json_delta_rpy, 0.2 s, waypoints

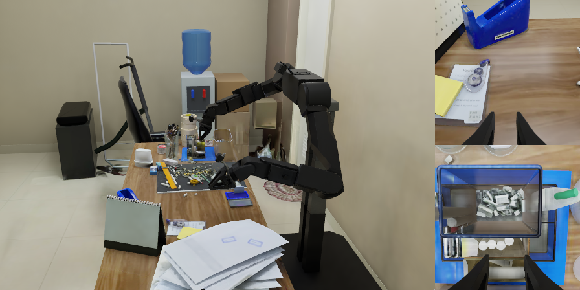R 444 -383 97, 35 -1 -94, -2 -100 0, 32. L 434 326 135, 86 -3 -50, -3 -100 1, 20. Camera 533 1733 824, -8 -94 -34, -100 9 0

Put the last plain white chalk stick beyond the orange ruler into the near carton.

{"right": {"position": {"x": -0.1, "y": 0.4, "z": -0.3}, "grip": 0.45}, "left": {"position": {"x": 0.1, "y": 0.0, "z": 0.0}, "rotation": {"roll": 0.0, "pitch": 0.1, "yaw": 0.0}}}
